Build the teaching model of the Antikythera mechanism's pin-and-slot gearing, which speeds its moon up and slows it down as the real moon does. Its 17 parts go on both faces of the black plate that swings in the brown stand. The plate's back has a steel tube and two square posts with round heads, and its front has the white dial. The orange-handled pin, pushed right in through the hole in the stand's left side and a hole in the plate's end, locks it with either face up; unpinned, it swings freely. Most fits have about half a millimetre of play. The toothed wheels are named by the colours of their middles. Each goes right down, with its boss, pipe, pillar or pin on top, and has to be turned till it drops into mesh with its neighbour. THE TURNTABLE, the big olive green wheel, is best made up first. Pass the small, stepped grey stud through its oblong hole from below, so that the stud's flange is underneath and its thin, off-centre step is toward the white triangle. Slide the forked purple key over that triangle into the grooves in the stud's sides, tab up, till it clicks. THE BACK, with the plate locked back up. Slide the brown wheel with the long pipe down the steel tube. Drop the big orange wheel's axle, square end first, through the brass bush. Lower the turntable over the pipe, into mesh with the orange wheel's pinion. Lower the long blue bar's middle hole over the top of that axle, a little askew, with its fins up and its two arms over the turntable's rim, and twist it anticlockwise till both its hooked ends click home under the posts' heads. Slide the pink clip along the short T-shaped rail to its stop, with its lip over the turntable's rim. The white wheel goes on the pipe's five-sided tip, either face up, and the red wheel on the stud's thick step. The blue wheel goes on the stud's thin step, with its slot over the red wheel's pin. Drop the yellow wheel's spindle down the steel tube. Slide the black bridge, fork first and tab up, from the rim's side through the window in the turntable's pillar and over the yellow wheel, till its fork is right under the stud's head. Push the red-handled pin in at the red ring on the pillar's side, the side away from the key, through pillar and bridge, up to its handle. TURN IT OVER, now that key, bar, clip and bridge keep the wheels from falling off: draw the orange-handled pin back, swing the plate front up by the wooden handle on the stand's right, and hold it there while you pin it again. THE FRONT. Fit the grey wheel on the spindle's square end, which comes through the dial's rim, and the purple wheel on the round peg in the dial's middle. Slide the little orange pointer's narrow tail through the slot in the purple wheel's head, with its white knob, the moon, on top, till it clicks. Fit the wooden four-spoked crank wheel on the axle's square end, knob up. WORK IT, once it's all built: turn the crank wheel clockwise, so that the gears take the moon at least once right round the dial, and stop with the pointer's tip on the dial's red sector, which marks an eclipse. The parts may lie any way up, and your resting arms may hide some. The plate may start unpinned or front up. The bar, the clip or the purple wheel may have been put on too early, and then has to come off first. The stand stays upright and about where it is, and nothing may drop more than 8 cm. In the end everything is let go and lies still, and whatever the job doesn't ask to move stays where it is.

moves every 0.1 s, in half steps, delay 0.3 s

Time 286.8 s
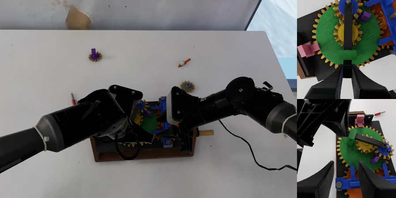C558 R511632309429571499502503600039 L489639308508597522595500469014

L504498514
L504498514
L504498514
L504498514
L504498514
L504498514
L504498514
L504498514
L501498506501500497490
L500498500499500498490
L500498500499500498514
L501498502499500498513
L500498500499500498509
hold
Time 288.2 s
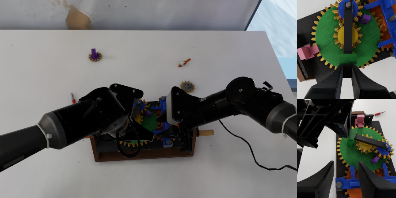C558 R511632309429571499502503600039 L489639309508597522595499469016

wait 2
L498482496
L497468495
L497456493
L495448489
L492464484
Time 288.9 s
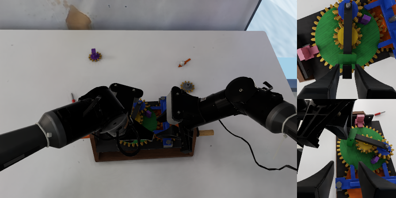C558 R511632309429571499502503600039 L489638309508597521595499469025

L488484479495500504500
L487496482496500506500
L488500484495500504500
L488498484495500504500
L488498484495500504500
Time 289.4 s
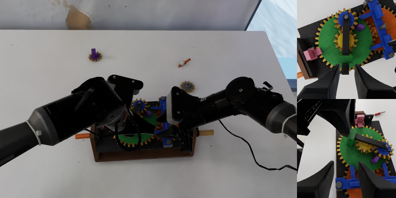C558 R511632309429571499502503600039 L490632310511596524595497469025

L490500485495500504500
L495502489
L498502492
L500502496
hold
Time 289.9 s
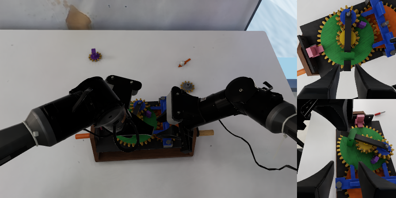C558 R511632309429571499502503600039 L489631309509597523595498469025

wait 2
R543492520499522498500 L475498541505486496507
R585484539498544496500 L451494583507470492507
R616478549499560494500 L427502612509460491500
R630476549500566491500 L419514623507456492500
R632478541502568490500 L414532618505458496500
